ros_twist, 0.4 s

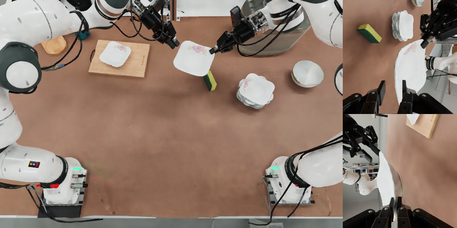R 473 -163 309, -36 85 -39, 15 -36 -92, 8. L 498 1 326, -44 -68 -59, -31 -50 81, 32. Camera -92 7 1032, 36 1 -93, 0 -100 -1

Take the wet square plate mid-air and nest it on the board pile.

right_twist: {linear: {x: -0.002, y: -0.002, z: -0.001}, angular: {x: 0.00, y: 0.00, z: 0.00}}
right_gripper: {position: 0.000}
left_twist: {linear: {x: -0.040, y: -0.074, z: -0.055}, angular: {x: 0.02, y: -0.09, z: 0.05}}
left_gripper: {position: 0.032}
